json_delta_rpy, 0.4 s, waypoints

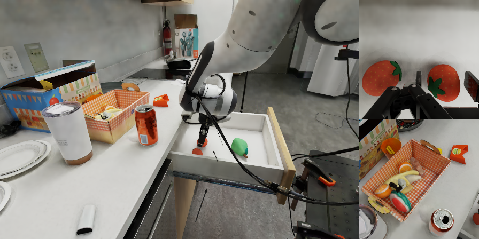R 607 -129 64, 23 -5 -97, 29 -95 12, 60. Camera 301 501 547, 49 -73 -47, -84 -54 -3

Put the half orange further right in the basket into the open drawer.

{"arm": {"position": {"x": 8.2, "y": 4.5, "z": 131.9}, "rotation": {"roll": 4.3, "pitch": -3.8, "yaw": -2.2}}}
